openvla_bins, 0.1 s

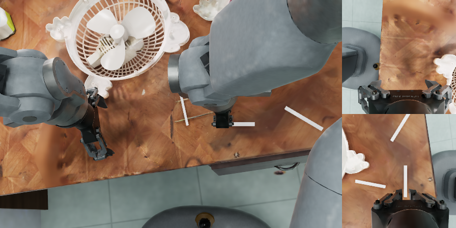R 123 9 835, 23 25 94, -5 97 -25, 16. L -131 35 817, 23 25 94, -19 -93 30, 101. Camera 868, -23 -25 -94

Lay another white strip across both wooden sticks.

131 130 134 128 128 128 40 128 128 128 128 128 128 255
